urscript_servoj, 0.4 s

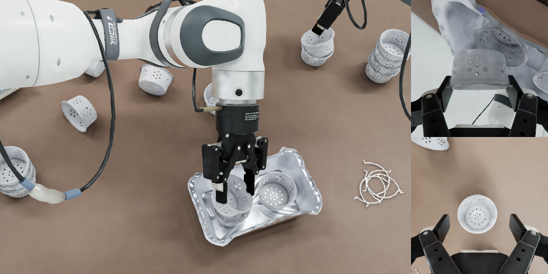R joints -4 36 13 -76 4 114 -56, 725 -278 104, 0 21 -98, 89 -45 -9, 88. L joints -13 51 -51 -77 -5 86 -98, 316 -95 89, -79 -6 -61, 44 -75 -49, 68. Camera 2 -2 867, 48 -4 -88, 4 -100 7
servoj([-0.0669, 0.6272, 0.2317, -1.3274, 0.0726, 1.9950, -0.9855]) # right
rq_move(0) # right
servoj([-0.2259, 0.8933, -0.8834, -1.3525, -0.0935, 1.4997, -1.7143]) # left
rq_move(57) # left

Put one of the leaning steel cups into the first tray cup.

servoj([-0.0676, 0.6165, 0.2309, -1.3449, 0.0717, 1.9964, -0.9849]) # right
servoj([-0.2260, 0.8933, -0.8825, -1.3525, -0.0935, 1.4998, -1.7135]) # left
rq_move(175) # left
